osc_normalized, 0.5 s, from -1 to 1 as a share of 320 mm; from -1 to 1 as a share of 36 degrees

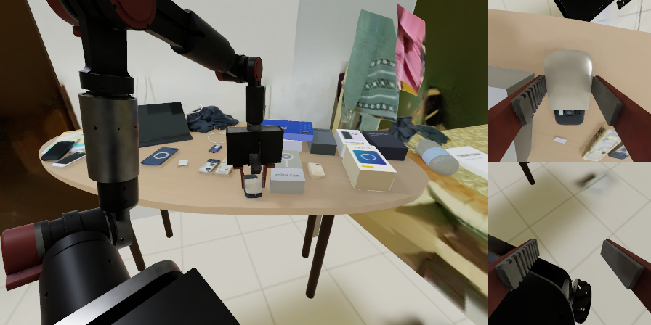R 353 -216 -391, 54 25 -81, 40 -92 -2, 70. L 435 389 36, -1 -1 -100, -79 61 0, 50. Base. Head 47 28. Camera 80 39 364, 60 65 -47, 74 -68 0

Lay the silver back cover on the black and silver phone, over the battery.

[0.000, 0.000, 0.000, 0.000, 0.000, 0.000, -1.00, 0.009, 0.014, -0.013, 0.002, 0.000, 0.010, -0.27, 0.000, 0.000, 0.000, 0.000, 0.000]
